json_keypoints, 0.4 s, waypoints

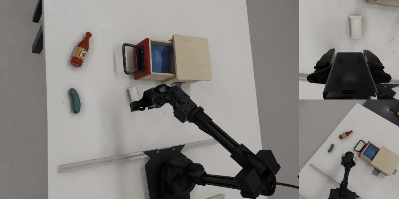R 217 119 80, -7 1 -100, 12 -99 -2, 56. Camera 148 501 766, 11 -51 -85, -6 -86 51
{"arm": {"points": [225.4, 117.0, 199.3, 212.4, 156.4, 80.5, 221.6, 81.0, 78.7]}}

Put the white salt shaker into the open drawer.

{"arm": {"points": [265.1, 104.1, 179.3, 251.7, 143.5, 60.5, 260.7, 68.1, 58.8]}}
